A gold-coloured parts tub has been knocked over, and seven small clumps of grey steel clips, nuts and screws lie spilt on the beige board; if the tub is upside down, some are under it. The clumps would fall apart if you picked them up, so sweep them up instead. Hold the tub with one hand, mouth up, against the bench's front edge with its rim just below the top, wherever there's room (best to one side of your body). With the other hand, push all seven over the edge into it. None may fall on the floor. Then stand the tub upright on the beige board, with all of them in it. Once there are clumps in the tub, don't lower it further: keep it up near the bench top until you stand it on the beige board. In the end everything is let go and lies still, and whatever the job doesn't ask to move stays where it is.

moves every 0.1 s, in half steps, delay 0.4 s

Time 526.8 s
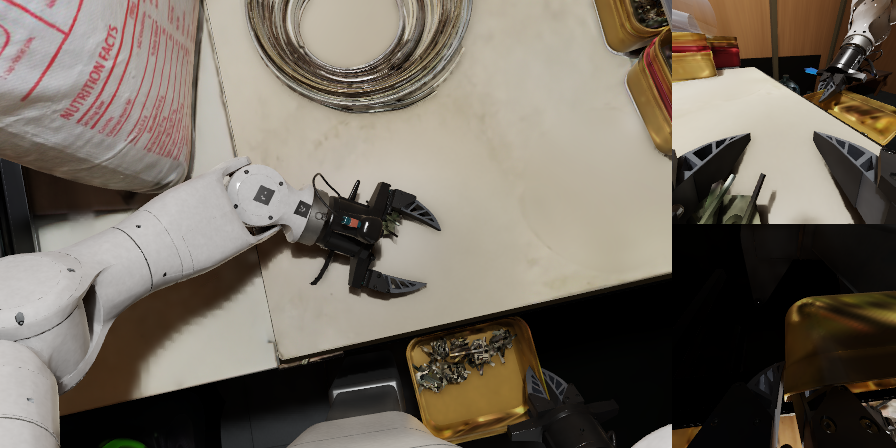C582 R560724221477575562403488478003e603603167 L524711259589537473471500404088e425630238

L517500471500510500500
L516500475500508500500
L516500475500508500500
L516500473500508500500
L517498471500508500500
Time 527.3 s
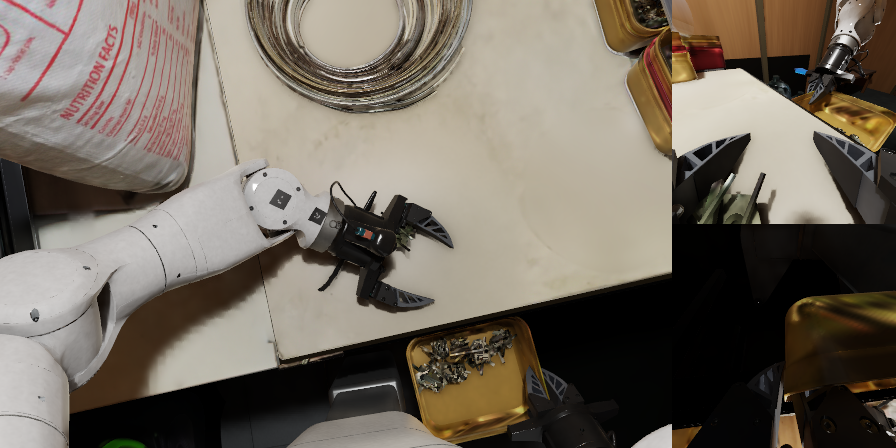C582 R560724221477575562403488478003e603603167 L528711254586537466463500407088e428631239

L514500472500508500500
L516500475500506500500
L516500473500506500500
L517498471500506500500
L516498473500506500500
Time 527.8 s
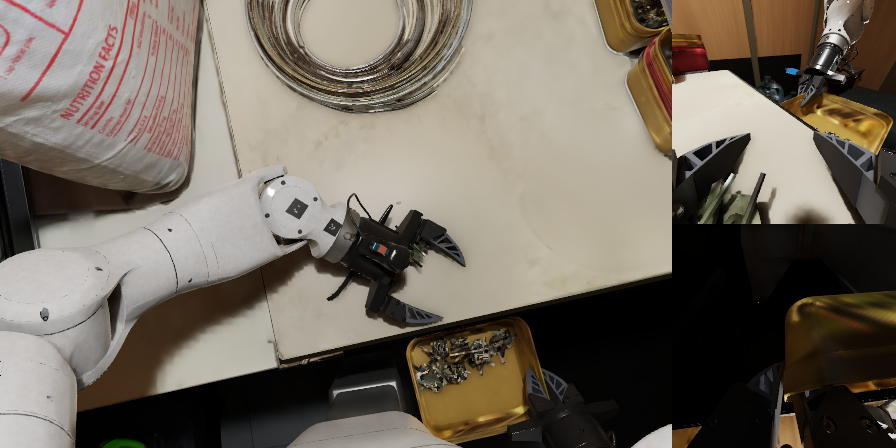C582 R560724221477575562403488478003e603603167 L531711247584537460457500410088e430631239

L516498473500506500500
L516500473500506500500
L517500471498506498500
L514500474498506500500
L514500474500506500500
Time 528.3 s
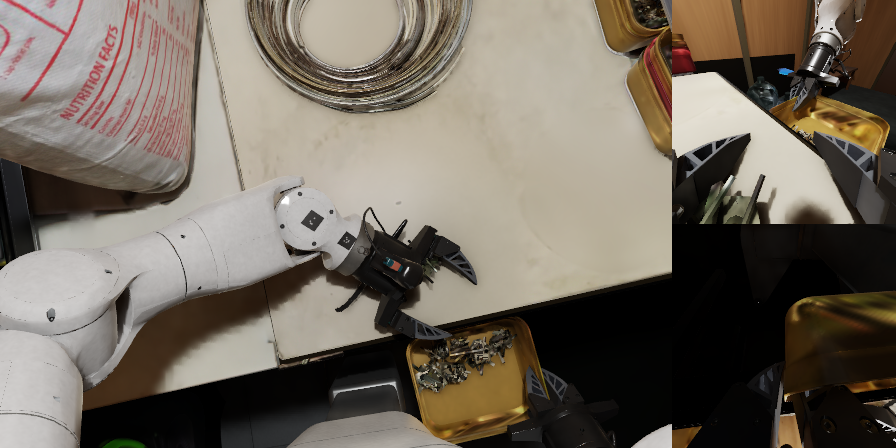C582 R560724221477575562403488478003e603603167 L535711241582538456453500412088e431632239

L514500472500506500500
L517500471500506500500
L516500473
L516498473500504500500
L514498472500506500500
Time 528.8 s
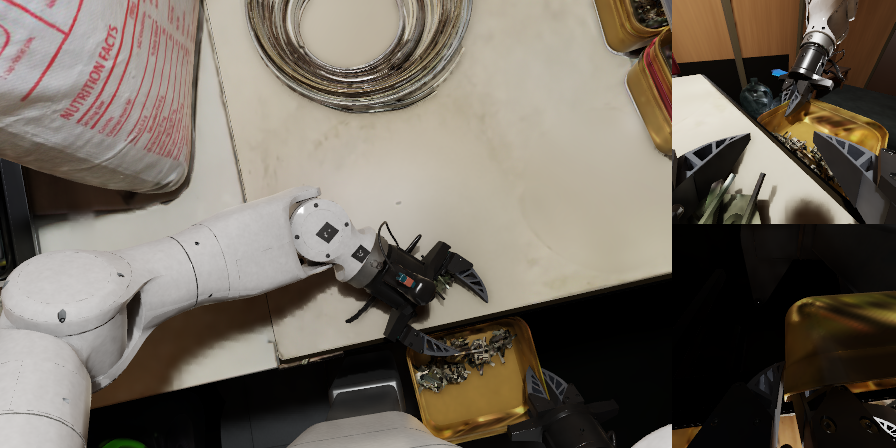C582 R560724221477575562403488478003e603603167 L538711235580537452449500414088e433633239

L517498471500506500500
L516498475
L516500473498504498500
L514500472500506500500
L515500471500506500500
